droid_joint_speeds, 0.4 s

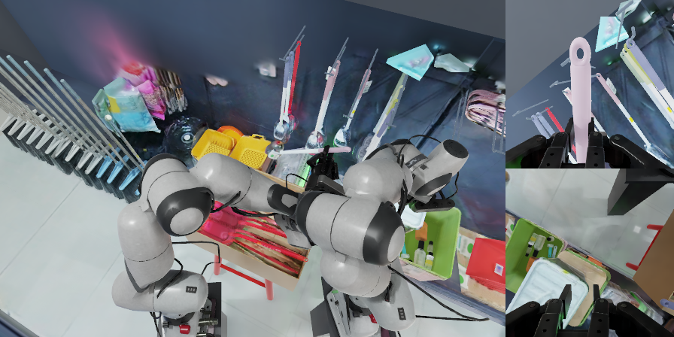R joints -87 -37 53 -158 34 126 116, 278 -523 935, -4 -1 -100, 0 100 -1, 30. L joints -6 24 -59 -134 147 96 -110, 435 -235 1087, 90 -40 15, -25 -77 -58, 20. Camera -154 39 1988, 51 0 -86, -5 -100 -2

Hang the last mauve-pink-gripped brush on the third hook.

[0.00, 0.00, 0.00, 0.00, 0.00, 0.00, 0.00, 0.66, 0.06, 0.16, -0.01, 0.37, -0.06, 0.51, -0.38, 1.00]
